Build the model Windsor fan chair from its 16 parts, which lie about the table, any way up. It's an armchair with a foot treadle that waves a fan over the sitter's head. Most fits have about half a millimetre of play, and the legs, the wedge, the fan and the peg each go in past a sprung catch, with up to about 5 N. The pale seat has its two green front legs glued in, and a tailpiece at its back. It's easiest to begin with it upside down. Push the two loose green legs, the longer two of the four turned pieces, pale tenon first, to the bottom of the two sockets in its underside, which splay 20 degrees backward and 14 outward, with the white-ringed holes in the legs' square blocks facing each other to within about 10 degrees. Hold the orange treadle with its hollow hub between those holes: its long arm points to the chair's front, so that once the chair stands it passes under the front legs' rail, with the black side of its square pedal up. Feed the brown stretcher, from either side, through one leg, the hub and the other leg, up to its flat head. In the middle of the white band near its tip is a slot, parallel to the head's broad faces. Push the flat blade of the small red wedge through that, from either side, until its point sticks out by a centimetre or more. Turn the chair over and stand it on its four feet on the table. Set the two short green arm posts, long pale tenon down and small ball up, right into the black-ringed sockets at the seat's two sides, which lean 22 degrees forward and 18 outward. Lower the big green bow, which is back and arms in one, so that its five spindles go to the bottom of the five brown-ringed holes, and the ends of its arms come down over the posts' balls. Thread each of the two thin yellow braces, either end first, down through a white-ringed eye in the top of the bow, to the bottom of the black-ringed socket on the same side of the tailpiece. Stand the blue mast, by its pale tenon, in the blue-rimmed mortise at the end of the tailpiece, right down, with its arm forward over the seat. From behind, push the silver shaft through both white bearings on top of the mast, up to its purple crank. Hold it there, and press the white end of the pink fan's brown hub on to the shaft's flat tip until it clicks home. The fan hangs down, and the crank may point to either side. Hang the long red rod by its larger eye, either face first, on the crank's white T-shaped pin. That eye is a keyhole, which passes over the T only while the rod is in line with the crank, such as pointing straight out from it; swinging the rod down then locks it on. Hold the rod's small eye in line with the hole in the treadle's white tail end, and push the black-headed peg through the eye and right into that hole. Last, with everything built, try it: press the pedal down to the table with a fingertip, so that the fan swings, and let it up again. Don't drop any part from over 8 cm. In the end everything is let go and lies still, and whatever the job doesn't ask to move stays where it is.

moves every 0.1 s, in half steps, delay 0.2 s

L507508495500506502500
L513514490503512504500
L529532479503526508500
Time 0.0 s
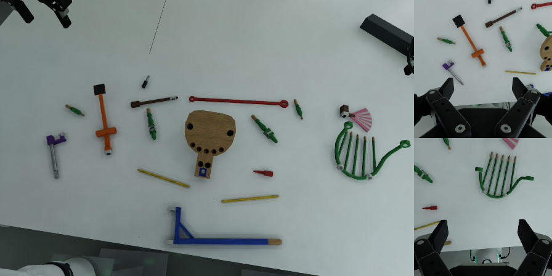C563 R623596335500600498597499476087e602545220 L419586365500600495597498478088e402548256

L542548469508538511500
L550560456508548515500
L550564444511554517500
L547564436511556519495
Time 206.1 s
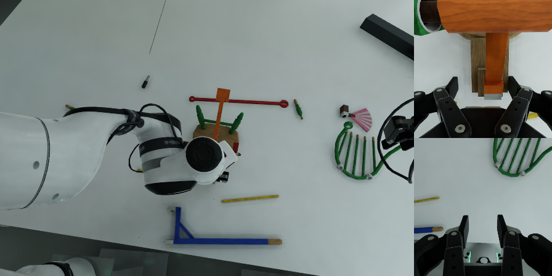C563 R609616304499600501599501489039e607545183 L504687310501598518598502479077e419552260

L519518505
L519516503
L517512503
L513506504
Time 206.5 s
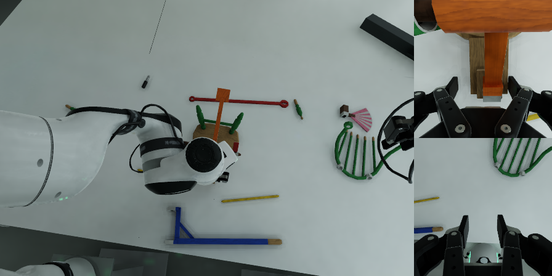C563 R609616304499600501599501489039e607545183 L505688310502598518598502479077e420552261

L507502505
L503498504
L498494500
L496494499
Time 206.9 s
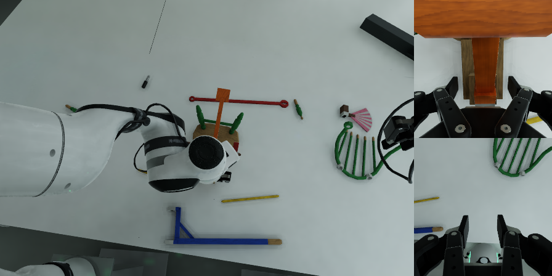C563 R609616304499600501599501489039e607545183 L507690310503599516598500479077e421554264

L496494499
L496494499
L494494499
L494494499
L494494499
L494494499
L494496499
L494496499
L493500497
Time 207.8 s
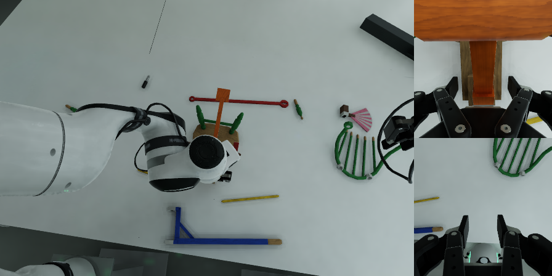C563 R609616304499600501599501489039e607545183 L507690310503599516598500479077e421554264

L493502495
L495502495
L495502495
hold
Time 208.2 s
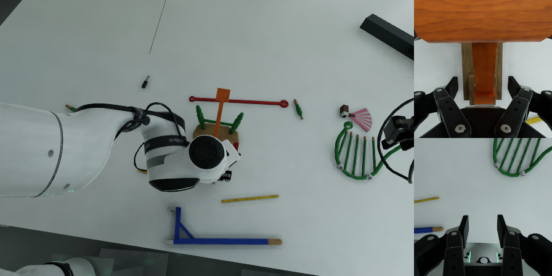C563 R609616304499600501599501489039e607545183 L507689311503599517598500479077e421554264

hold
L502500500500498500460
L502500500500498498460
L502500500500498500460
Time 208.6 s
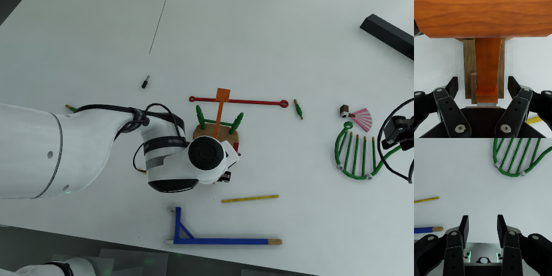C563 R609616304499600501599501489039e607545183 L506690310503599517598501479075e420553264

L502500500500500500460
L500500500500500500460
L500500500500500500460
L500500500500500500460
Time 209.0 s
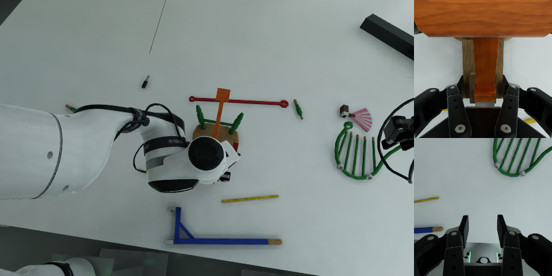C563 R609616304499600501599501489039e607545183 L506690310503599517598501479054e420553263

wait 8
L502492502
L502482502
L503462508
L504440512
L505420521
L507404531
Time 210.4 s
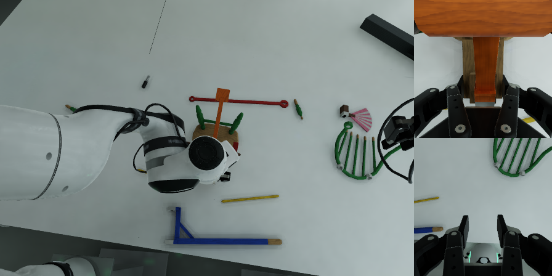C563 R609616304499600501599501489039e607545183 L506689310503599517598501480054e420553263

L509398541
L509398547
L512402553
L515406556
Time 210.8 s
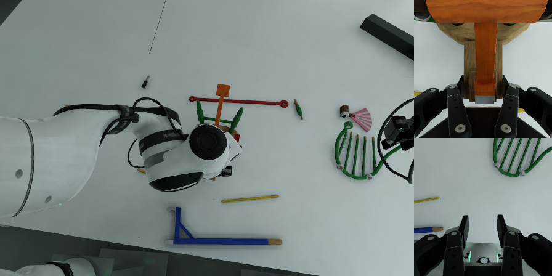C563 R609616304499600501599501489039e607545183 L507679311502599516598501481054e418550256

L516412560
L518416564
L519420568
L519422572499504496490
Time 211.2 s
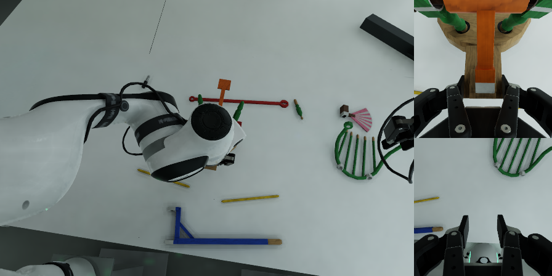C563 R609616304499600501599501489039e607545183 L507667317501598518598502481054e417549251

L520424574499504496490
L520426576497504496490
L521424566495504497490
L522422559495506495490
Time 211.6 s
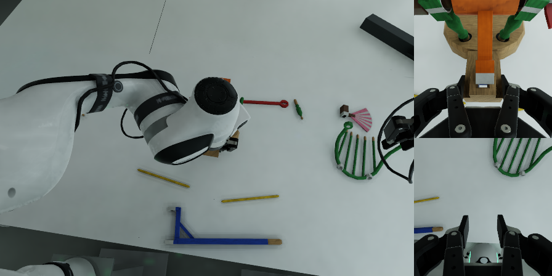C563 R609616304499600501599501489039e607545183 L509658325501598519598503482054e417549251

L522418549495506495490
L523414543495506493490
L520408537495506495490
L518402536497506494490
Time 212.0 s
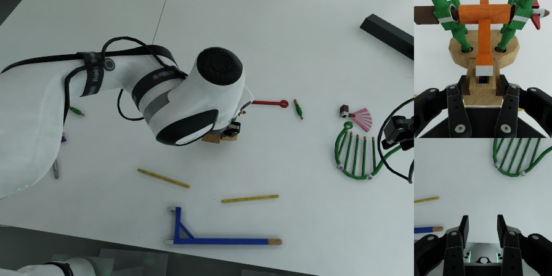C563 R609616304499600501599501489039e607545183 L509648330500598519598503482054e416549251

L514398534497506494490
L513396532499506494490
L511392531499506494490
L507390529499506494490
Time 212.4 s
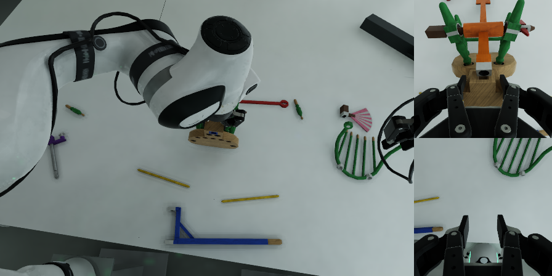C563 R609616304499600501599501489039e607545183 L511639332500598518598503482054e416549251

L506392527499506494490
L506396527499506494490
L506414525499506494490
L506430523499506494490
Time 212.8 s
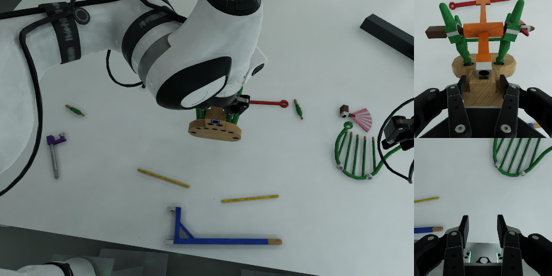C563 R609616304499600501599501489039e607545183 L511625334500598518598503482053e416548250

L505450521497506494490
L505466519497508494490
L505474517497508494490
L507478519497508492490
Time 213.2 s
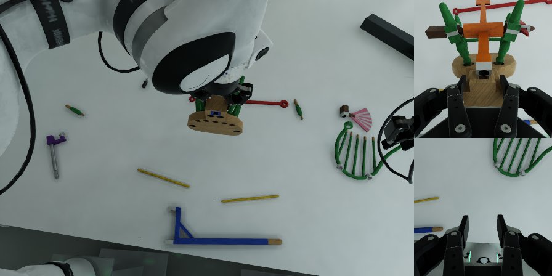C563 R609616304499600501599501489039e607545183 L511618335500598518598504483053e416548250

L507478519497506492490
L507478519497506492490
L505480519499506494490
L504486515
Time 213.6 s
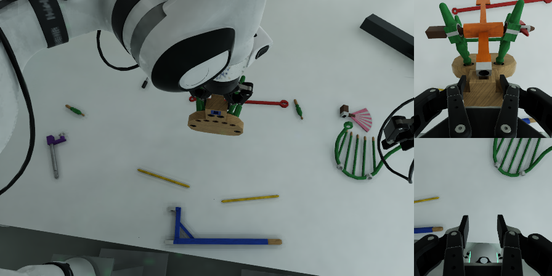C563 R609616304499600501599501489039e607545183 L511617335501598517598503481053e416548250

L505494507
L506502501
L506506499
L504506499
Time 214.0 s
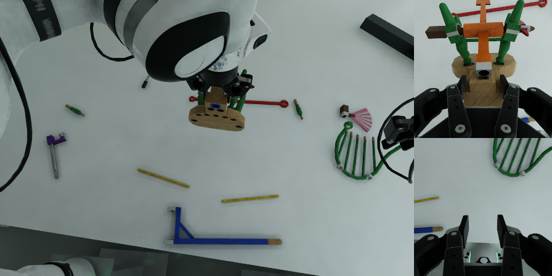C563 R609616304499600501599501489039e607545183 L511614337503598518598501479053e416548250

L504504499
L504502499
L504500499
L504498499
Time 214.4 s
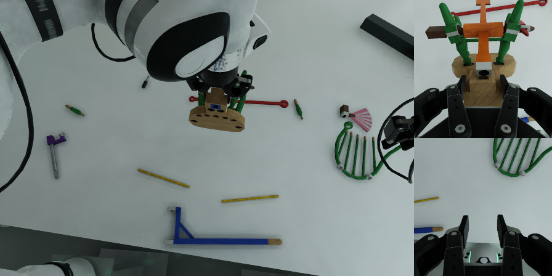C563 R609616304499600501599501489039e607545183 L512615337503598517598501479053e416548251

hold
hold
hold
hold
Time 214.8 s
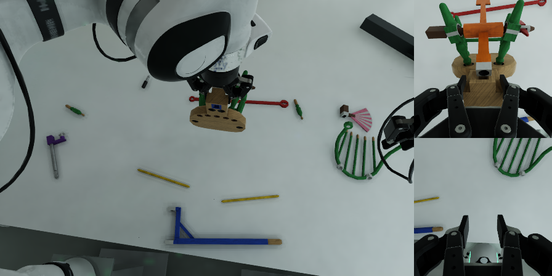C563 R609616304499600501599501489039e607545183 L512615337503598517598500479053e416548251

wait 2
L498498500500504502490
L498496500500510502490
L496490503501524506490
L494486503499536508490
L494482503500546510490
L495482505500550510490
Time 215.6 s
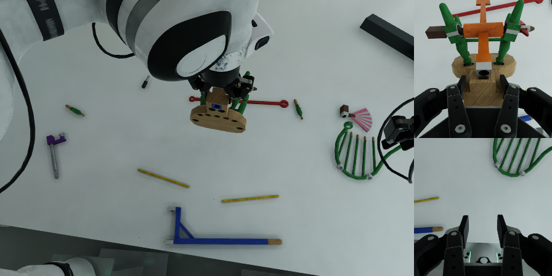C563 R609616304499600501599501489039e607545183 L512614337504599517596501472053e416549251

L497482505500552510490
L495484505500554510490
L495484505500554510490
L495484505500556510490
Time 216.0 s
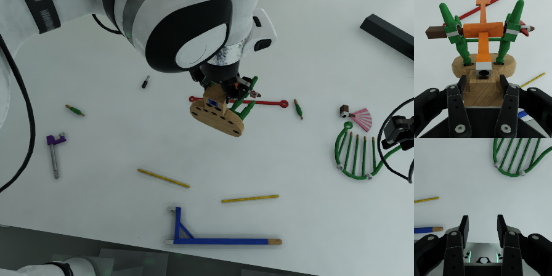C563 R609616304499600501599501489039e607545183 L512611337503599516586505449053e416549252

L495484507500556510490
L495484507500554510490
L495486507500554510490
L495486507500554510490
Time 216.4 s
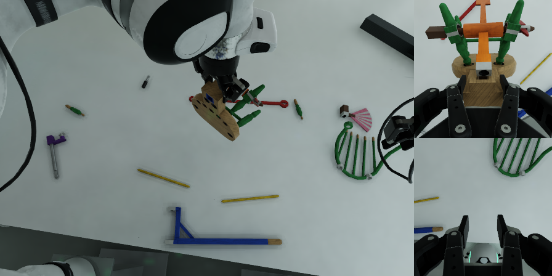C563 R609616304499600501599501489039e607545183 L511609337503599515570508430053e416549253

L495486507500556510490
L497486507500556510490
L497486507500556510490
L497488507500554510490
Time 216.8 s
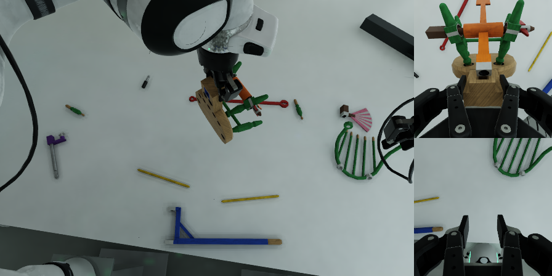C563 R609616304499600501599501489039e607545183 L510607338503599513548510413053e416549254

L495488509500554510490
L495488509502554510490
L493488509501556508490
L494488511501556508490
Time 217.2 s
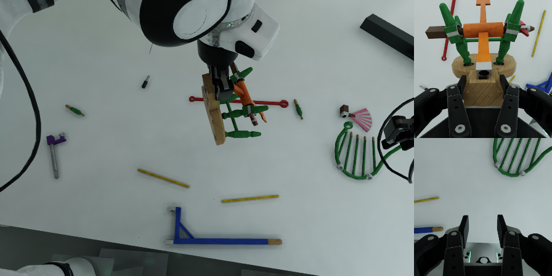C563 R609616304499600501599501489039e607545183 L510605338502599511521511403053e417550255

R491490506497504505500 L491488509502556510490
R481480511495506509500 L493488509500554510490
R459464525489512518500 L493488509499552508490
R446458533485516523500 L494490511501546508490
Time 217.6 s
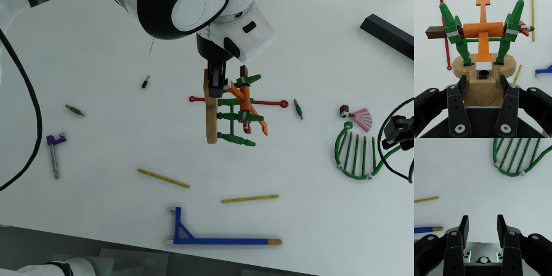C563 R609615304499600500599501489039e607545184 L510603338502599510489510401053e417550256

R445456539486516525500 L494492511501540506490
R465472534489512518500 L493496509503526506490
R470478531490510516505 L493496509503522506490
R473482524490510516505 L495496507503518506490
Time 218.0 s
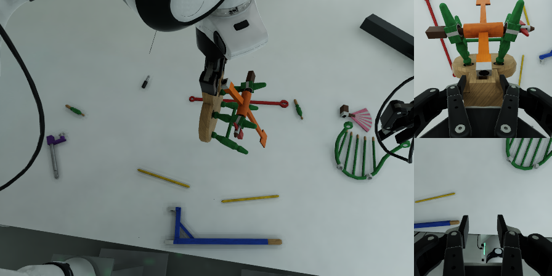C563 R603610306491599496598508483039e606544189 L509602339502600509468509406053e417550257

R471482521490510516500 L493496507501518506490
R475480518492510513500 L493496509501516506490
R478484518494510513500 L494498511503514506490
R480486515494508511500 L494498511503512504490
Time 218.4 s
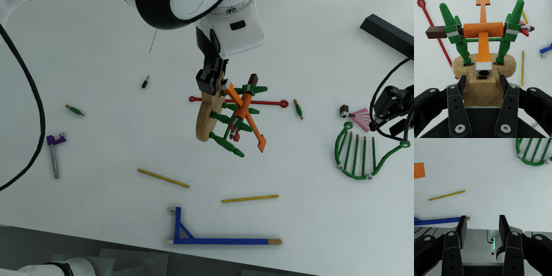C563 R598608310485598491597513479044e605543196 L509602338502600508459508409053e417550257

R484486513494508511500 L494498511503512504490
R484486513496508511500 L493498509503510504490
R484486515496508511500 L493498509503510504490
R488490512497506509500 L495498509503508504490
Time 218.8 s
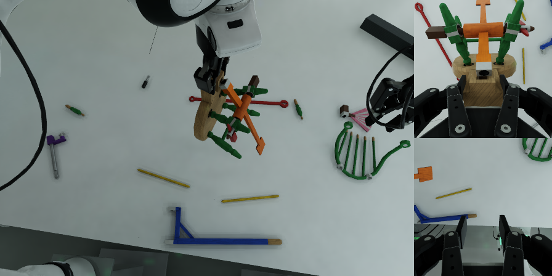C563 R595605311481597488595516475044e605543200 L509601339502600508453508412053e417551258

R493494509497504509500 L495498507503506504490
R497496507499504506500 L495498507
R499496504499504506500 L493500507
R498496502499502506500 L495500507
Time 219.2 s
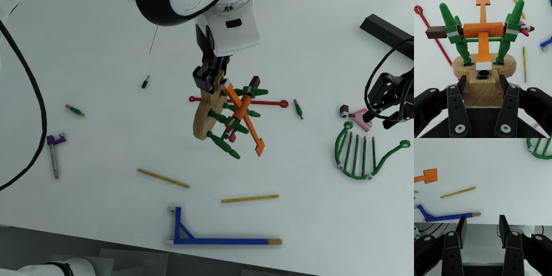C563 R594604313479597487595517473044e604543202 L509601339502600508450508414053e417551258

R496496503501502506500 L495500507
L499500504
hold
hold
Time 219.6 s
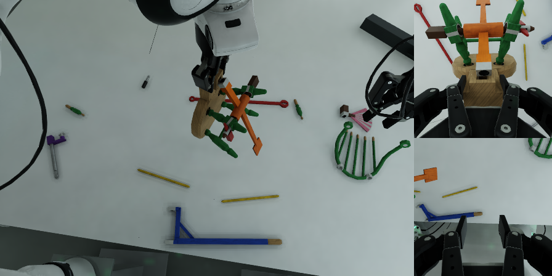C563 R593604313477596487594519472044e604543203 L509601340501600509449508414053e417551258

R476488514491506509500 L500498498500514502490
R452476528485514519500 L498496500498528502490
R450474532483514519500 L498494500498528502490
R444474545477516520500 L498494502499534504490
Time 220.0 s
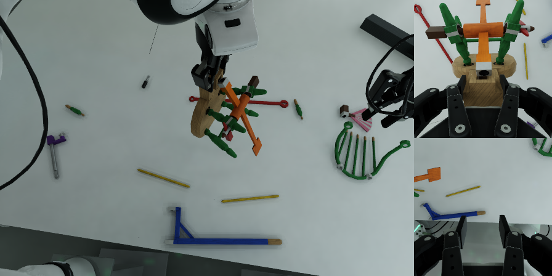C563 R591603313473595486593522470044e604543204 L509601340501600509446508416053e417551259

R439474550473518520500 L498494502499538504490
R450478542477516518500 L500496500498534502490
R447480547475516518500 L500496500496536503490
R441478548471516521500 L498494500496540503490
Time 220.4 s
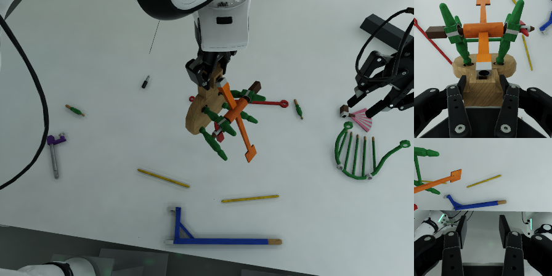C563 R581598318459589479586530459044e603544214 L508600340500600508432506427053e417551259

R452482540476514516500 L500496500496532503490
R450484544474514516505 L495492507498530502490
R443486548471516519505 L490492512498528502490
R455488537474514516505 L490492512498522502490
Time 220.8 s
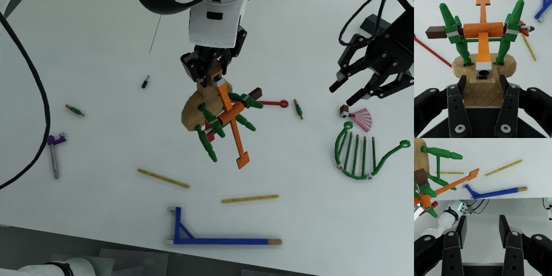C563 R572595324448581472579533449044e601547226 L508599341500600507419504441053e418551260

R454494544472514517500 L486496514498514500490
R449496549469516519500 L484498515498508500490
R460496539474512516500 L489500510
R456500543470512517500 L493500505
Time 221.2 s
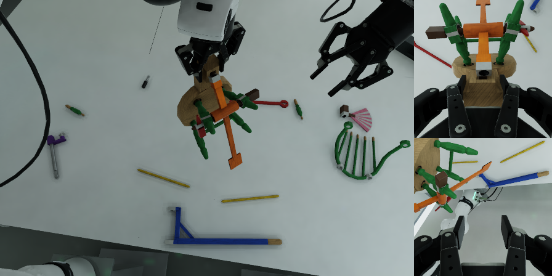C563 R562593329438570465572533439049e599551236 L506598343499600507413503450053e417552261

R449502547467512519500
R458500539472512517500
R454508544468510517500 L501502496
R447510547467510519500 L501502496
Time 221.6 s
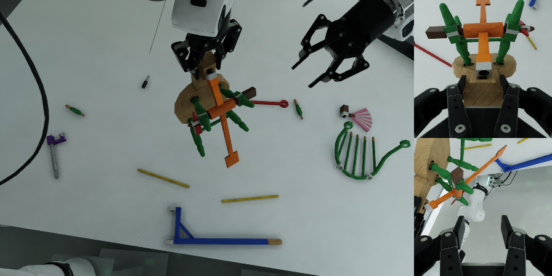C563 R553593334429558460565531430049e598556246 L504598344499600506413503451053e417552262

R457506537472508517500 L501502496
R452514542468508517500 L501502496
R446516545464508518500 L503502495
R458510539470508515500 L503502495
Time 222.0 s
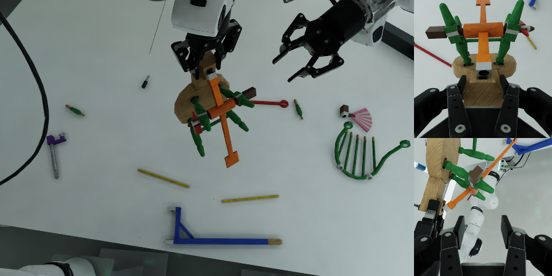C563 R543594340422544455559525423049e597562255 L504598344499600506413502451053e417552262

R454518542468506517500 L503502495
R450520544465506520500 L501502496
R460516539468504517500
R456524541466504517500
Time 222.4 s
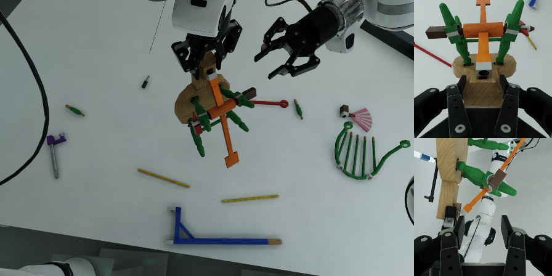C563 R534597345417530452554517418049e596570262 L504598344499600506413502451053e417552262

R453528546465504520500
R460522541470504517500
R459524535474502514500
R462520530478504512500
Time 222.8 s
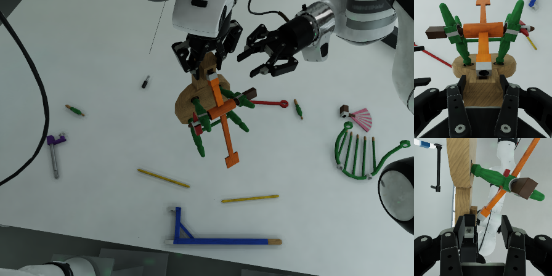C563 R525601350415514450552508415049e595578269 L504598344499600506413502452053e417552262

R464514526480504511500
R475506522487504508500
R478500516491506506500
R481496511494506503500
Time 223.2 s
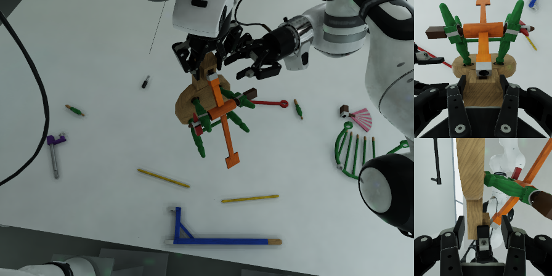C563 R518605352415503448552501415049e593585273 L505598344500600506413502452053e417552262

R481494509496506501500
R479494507496506501500
R479496505496508501500
R478496503496508501500
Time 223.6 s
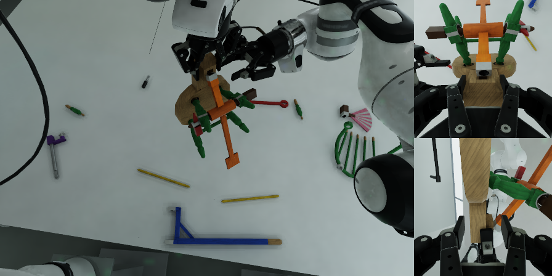C563 R516606352415501447553501415049e593587274 L504598344500600506413502451053e417552262

R480496501496508501500
R484494501496508501500
R490494502496508501500
R494494503496508501500
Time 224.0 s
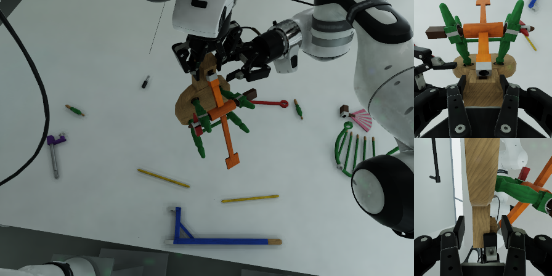C563 R513606351415501447553501415049e591587274 L505598344499600506413502451053e417552262

R499492504496508501500
R501492504496508501500
R501492504496508501500
R500494502496508501500
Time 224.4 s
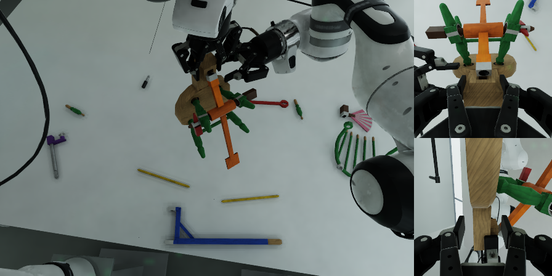C563 R512606351415501447553501415049e591587274 L504598344499600506413502451053e417552262

R504496499494506501500
R506502497494504501500
R505506495
R502508498
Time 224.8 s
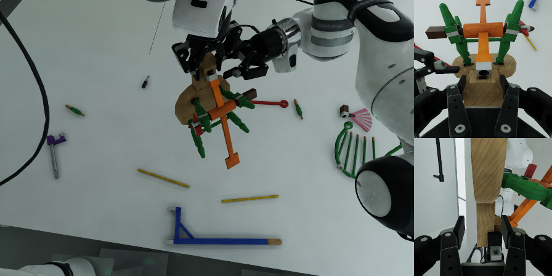C563 R511605352414501450550501414049e591585272 L504598344500600506413502451053e417552262

R500506500
R498504500
hold
hold
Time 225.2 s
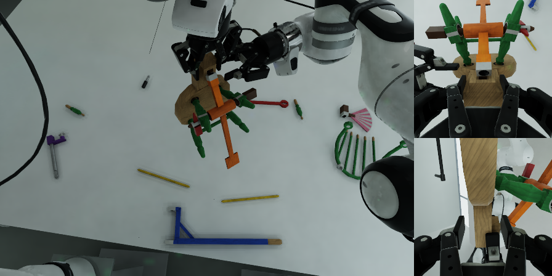C563 R512605351413499450550498413049e592583272 L504598344499600506413502451053e417552261

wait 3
R496502501
R491502497
R482502491504498499500
R471502484
R464502479
R462504476
R463504473
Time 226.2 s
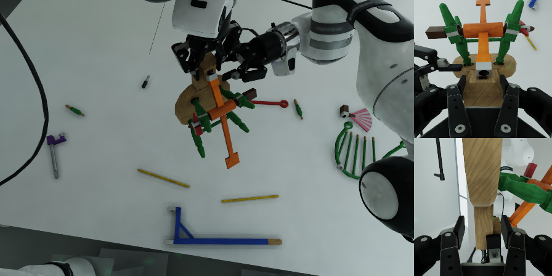C563 R510605350413499450550500413049e591583271 L504598344499600506413502451053e417552261

R470504474
R478504477
R485506480
R487506482
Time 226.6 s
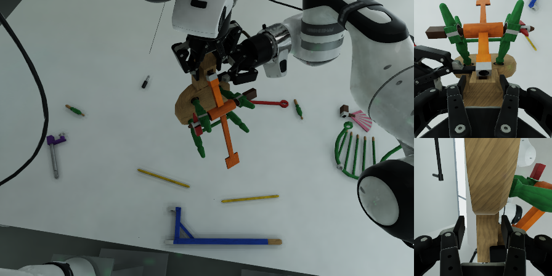C563 R504605348414499449551500414049e589581270 L504598344500600506413502451053e417552261

R487506482
R487506482
R487506482
R489506483
